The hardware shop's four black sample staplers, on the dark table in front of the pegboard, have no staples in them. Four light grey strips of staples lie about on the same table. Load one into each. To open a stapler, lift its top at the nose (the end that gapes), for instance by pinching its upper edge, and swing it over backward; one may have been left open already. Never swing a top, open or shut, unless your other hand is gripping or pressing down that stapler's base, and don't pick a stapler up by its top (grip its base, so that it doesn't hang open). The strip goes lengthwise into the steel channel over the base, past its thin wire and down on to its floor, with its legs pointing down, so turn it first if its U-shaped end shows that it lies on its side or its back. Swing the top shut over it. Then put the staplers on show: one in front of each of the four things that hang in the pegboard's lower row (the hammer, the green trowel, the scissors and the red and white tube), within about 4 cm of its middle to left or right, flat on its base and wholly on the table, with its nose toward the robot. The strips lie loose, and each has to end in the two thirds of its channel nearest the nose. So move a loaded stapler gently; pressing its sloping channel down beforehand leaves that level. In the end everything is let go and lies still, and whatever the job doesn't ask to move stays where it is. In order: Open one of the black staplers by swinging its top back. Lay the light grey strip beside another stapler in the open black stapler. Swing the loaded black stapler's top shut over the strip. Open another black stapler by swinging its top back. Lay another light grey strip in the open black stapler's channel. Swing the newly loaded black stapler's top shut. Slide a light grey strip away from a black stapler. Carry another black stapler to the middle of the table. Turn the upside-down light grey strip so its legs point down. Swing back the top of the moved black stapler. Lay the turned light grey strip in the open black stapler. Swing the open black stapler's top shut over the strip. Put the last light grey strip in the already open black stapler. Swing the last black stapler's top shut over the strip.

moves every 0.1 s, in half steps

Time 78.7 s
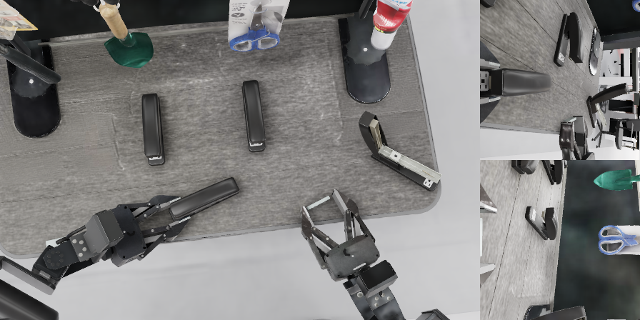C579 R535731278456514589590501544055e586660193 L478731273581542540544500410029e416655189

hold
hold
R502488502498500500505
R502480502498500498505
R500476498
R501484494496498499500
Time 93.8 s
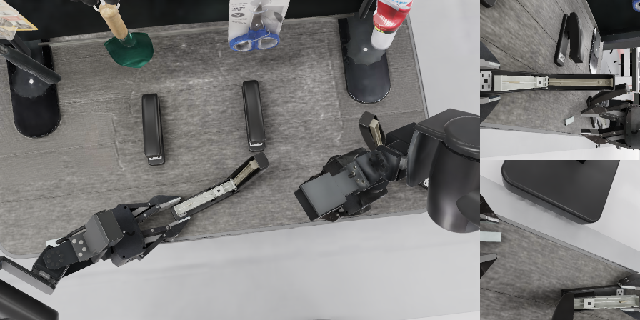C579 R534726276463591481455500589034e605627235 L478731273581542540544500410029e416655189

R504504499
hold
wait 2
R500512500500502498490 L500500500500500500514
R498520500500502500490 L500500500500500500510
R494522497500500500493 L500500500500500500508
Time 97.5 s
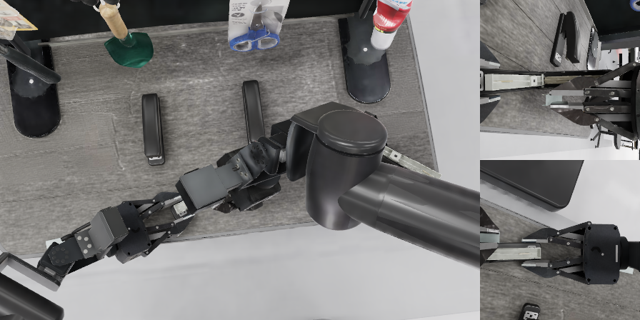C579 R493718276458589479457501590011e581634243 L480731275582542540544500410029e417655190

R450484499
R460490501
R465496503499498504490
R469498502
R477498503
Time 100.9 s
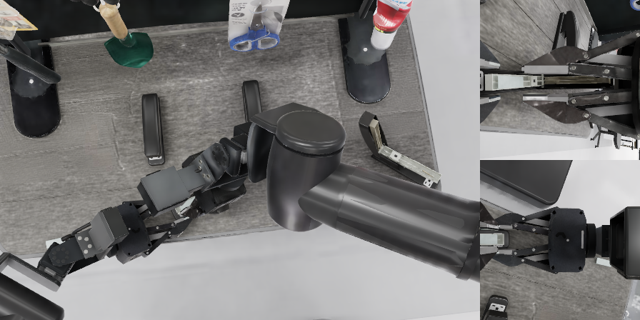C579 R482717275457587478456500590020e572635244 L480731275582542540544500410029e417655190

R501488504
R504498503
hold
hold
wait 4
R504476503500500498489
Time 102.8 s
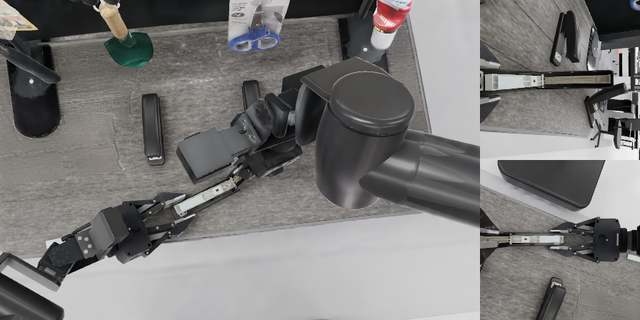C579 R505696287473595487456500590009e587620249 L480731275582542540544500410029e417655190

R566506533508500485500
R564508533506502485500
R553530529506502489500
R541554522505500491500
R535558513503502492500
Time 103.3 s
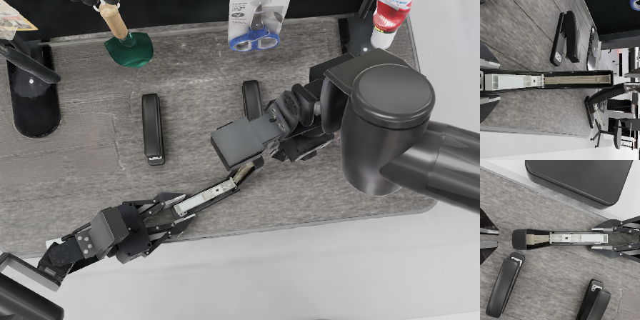C579 R518703294483598492456500590009e590619248 L480731275582542540544500410029e417655190

R518556504e489530490
R504558501
R484536486
R468508480
R447484475500498502500
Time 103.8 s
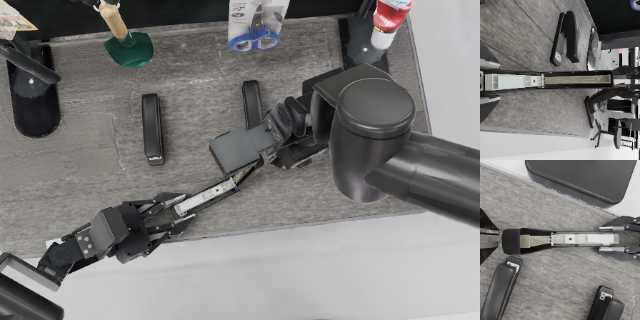C579 R517710293484598492457500590009e587623247 L480731275582542540544500410029e417655190

R436476469497498506500
R449480477497498506500
R449490477497498504500
R440496470497500506500
R440498470497498506500
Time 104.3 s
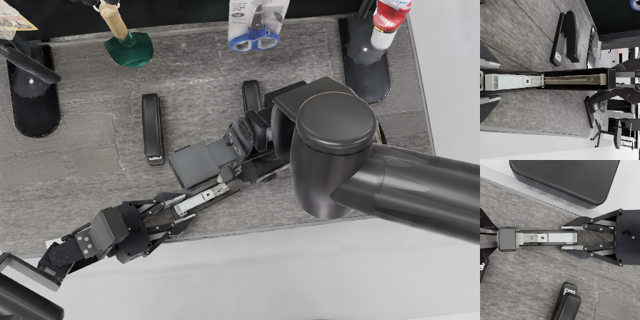C579 R502706286480598490457500590009e581625248 L480731275582542540544500410029e417655190

R442514470497498506500
R440524470497500506500
R448526469497500506500
R451536471497500506500
R451548473497500506500
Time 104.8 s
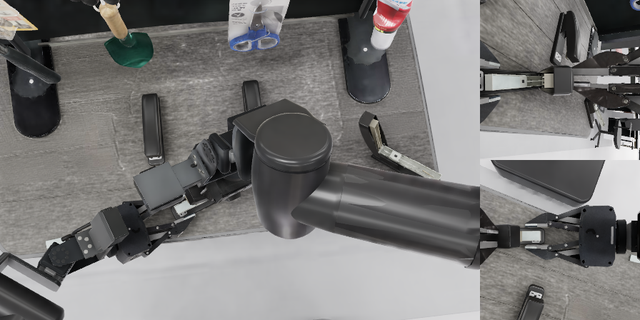C579 R489712280475596489457499590009e572630247 L480731275582542540544500410029e417655190

R468534480
R480526485
R483528492498500502500
R480534487
R484536488497500504500
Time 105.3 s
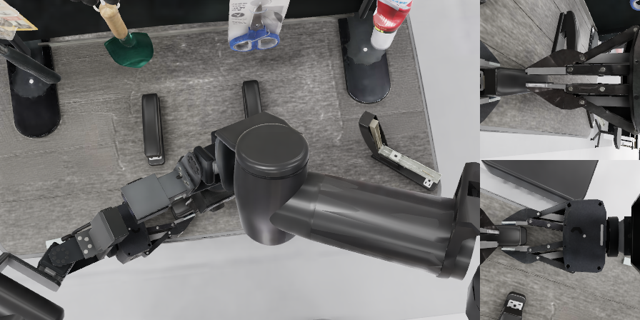C579 R484719277473595487456500590009e567633245 L480731275582542540544500410029e417655190

R495504493
R510474499
R513454508
R515452510
R509472507
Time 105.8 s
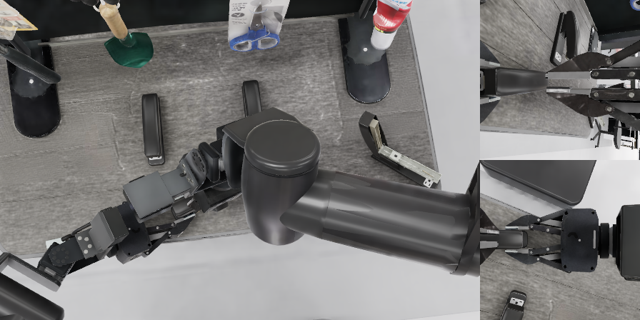C579 R485713277472595486456500590009e571632246 L480731275582542540544500410029e417655190

R503490506
hold
hold
R528502500497508504540 L496474501500498500490
R555500499495516509540 L492450501500496500490
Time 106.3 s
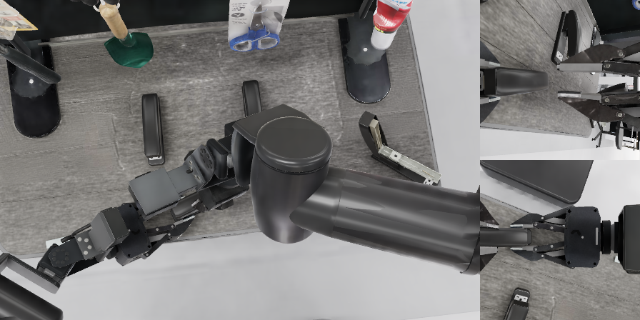C579 R488711278469594486459500591030e575632245 L480730273581543540545499411029e414654188

R576504502494520511535 L481434507504488499490
R579506501494520511516 L474432515504480499490
R579506499494520513506 L470438510504478499490
R555506499497514508500 L481454509504486499490
R557506500497514508500 L479468509502486498490
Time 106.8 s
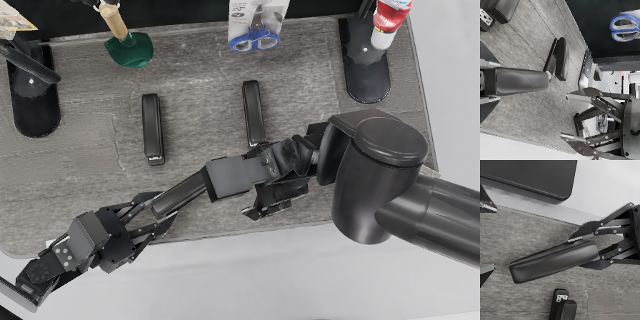C579 R505711278458590488473500596055e593633238 L474719274574544552558499418029e404649180

R561502498496516514500 L470474512504478499490
R583506501496520512500 L464474511504476499490
R559508498497514506500 L479480507503484496490
R555506497497514508500 L478484511504484499490
R561502498498518514500 L470486514504478499490
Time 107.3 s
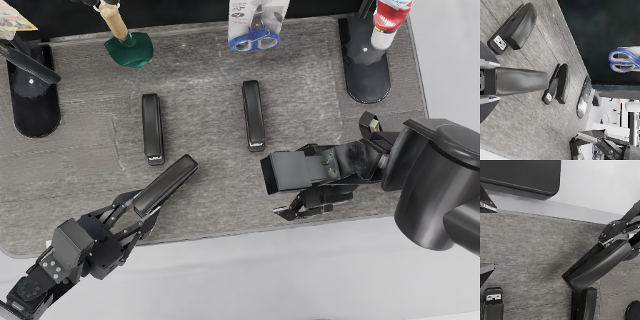C579 R519711279447584493487500599055e606631230 L466717275563543564571500430029e401647175

R583506501498520512500 L464486513502476498490
R559508496497514506500 L476486511502484498490
R557506498499514508500e534496460 L476486511504484499490
R561502498500516512500e541492453 L468486514504478499490
R583510497498522512500 L464486511502476498490
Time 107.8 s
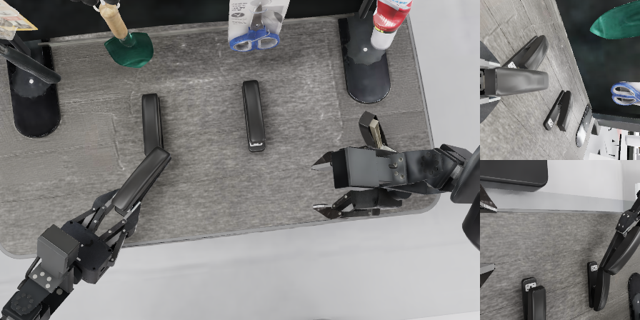C579 R534710280437578501501499600055e618628219 L459717276550544575583500444029e400646170

R561512496497514508500 L476484511502484498490
R561512496499514506500 L476486511504484499490e506504483
R565504499500518512500 L468486514504478499490e509506479
R585510497499520510500 L466488512504474499490
R563512496499514504500 L478486511504484499490
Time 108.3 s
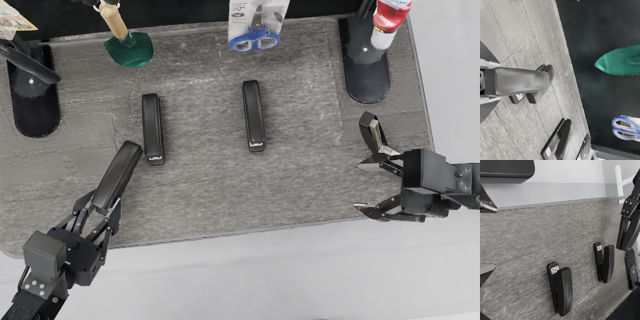C579 R549711280431571511515500599055e625624211 L451717276536544582591501459029e401647166

R559512498501514506500 L478484511505484497490
R565508499502518512500 L468482516505478497490
R585516497501520510500 L466486514502476498490
R559516494499514506500 L478486513504484499490
R557522498499514506500 L478486513504482499490
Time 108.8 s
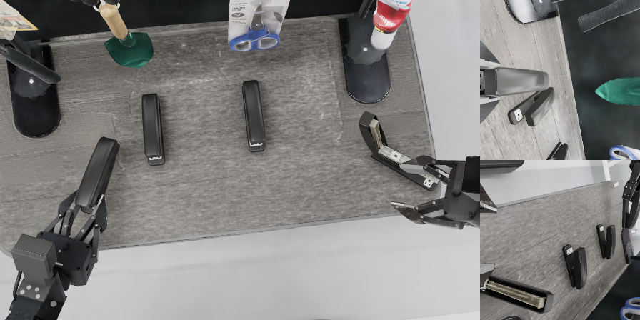C579 R563712280426564522528500596055e628622206 L444717277523544587597500475029e402648163

R563522500503516510500 L466488514504476499490
R577530496503520510500 L464488513504476499490
R551526493501514506500 L476488511504484499490
R547530492501512506500 L474498511504482499490
R555528499503514510500 L466510514504476499490
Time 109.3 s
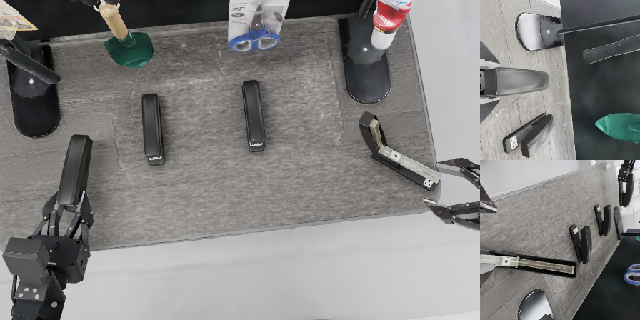C579 R578716281424556534540500591055e627626203 L437719278507543590600501492029e405650161

R567538495503518508500 L464516513502476498490
R545530496501514506500 L472508512502484498490
R533526494499510506500 L476512513504486499490
R528518500503508506500 L478518513504486499490
R529520498501508504500 L482520512504488501490
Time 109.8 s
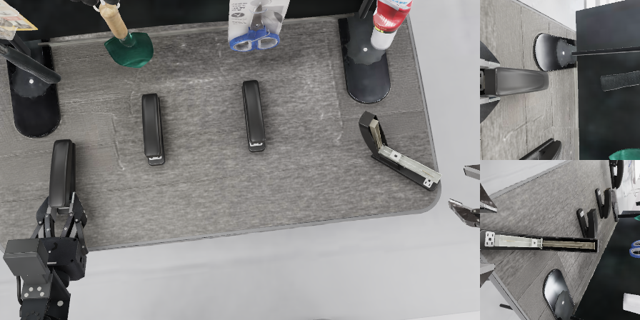C579 R589721281425550543549500587055e622634202 L432726278495544590600500506029e411654162

R523518497501508504500 L482510514504490501490
R518512498502506502500 L486506514504492499490
R508510497 L490496515504494499490
R502506498 L492496513
R500504498 L492498513
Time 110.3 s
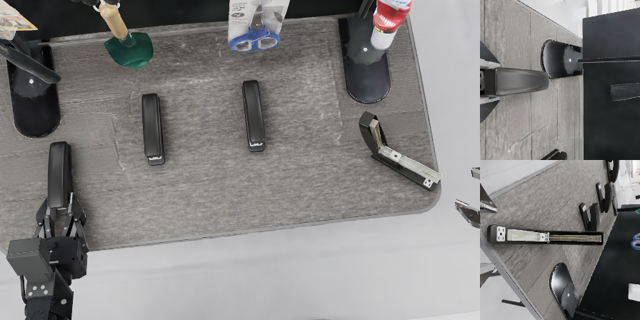C579 R592723281425549545552500585055e619637202 L430730278491544589600500510029e414656163

L494500513
L496500514
L496502514
L495500509
L495500505502498500517
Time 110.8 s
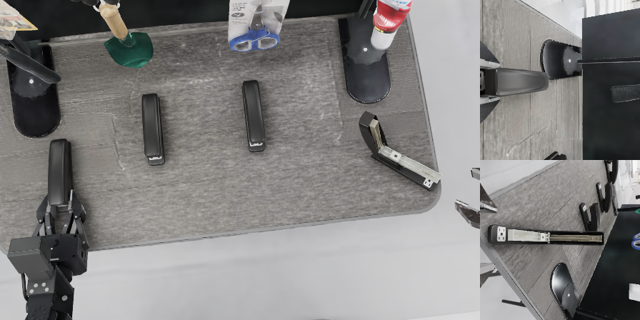C579 R592723281425549545552500585055e619637202 L429732279491542590600500510029e416657164

L495498505502498500518
L497498506500498500515
L499496506500498500505
L499494506
L499496504
